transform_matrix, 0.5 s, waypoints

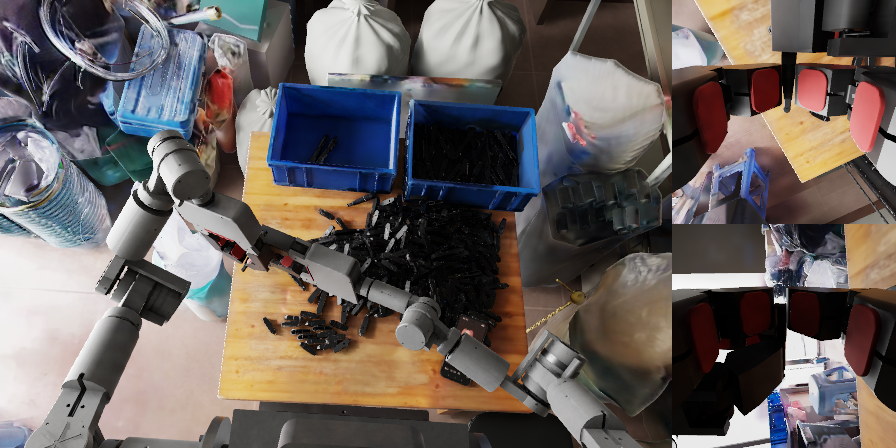R 506 247 118, 38 91 -18, -8 -16 -98, 2. L 456 253 121, -7 -16 -98, -43 -89 18, 2. Camera 41 17 1291, 41 3 -91, 6 -100 0
right matrix: 0.921 -0.082 0.381 0.506 -0.389 -0.156 0.908 0.247 -0.015 -0.984 -0.176 0.118; gripper: 0.002
left matrix: 0.902 -0.427 -0.072 0.456 -0.433 -0.887 -0.163 0.253 0.006 0.178 -0.984 0.121; gripper: 0.002

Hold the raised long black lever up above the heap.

right matrix: 0.921 -0.082 0.380 0.507 -0.389 -0.154 0.908 0.250 -0.016 -0.985 -0.173 0.117; gripper: 0.000
left matrix: 0.902 -0.425 -0.072 0.456 -0.432 -0.888 -0.162 0.254 0.005 0.177 -0.984 0.121; gripper: 0.042
